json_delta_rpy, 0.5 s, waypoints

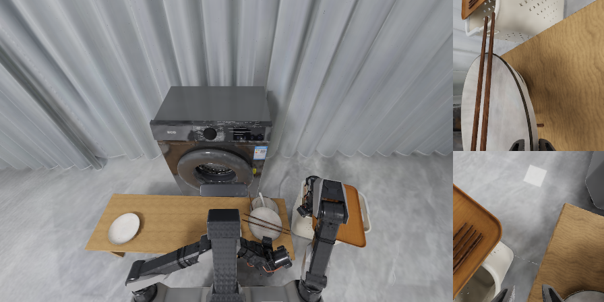R 253 -403 500, -10 -4 -99, -35 94 0, 18. L 149 -185 444, 68 -16 -71, -69 16 -70, 7. Camera -90 -29 1393, 66 2 -75, 0 -100 -3

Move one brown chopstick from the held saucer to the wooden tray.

{"right": {"position": {"x": -11.2, "y": 159.5, "z": 2.1}, "rotation": {"roll": 1.3, "pitch": -4.3, "yaw": 35.7}, "grip": 0.21}, "left": {"position": {"x": 0.1, "y": 0.0, "z": 0.1}, "rotation": {"roll": 0.0, "pitch": 0.0, "yaw": 0.1}, "grip": 0.00}}
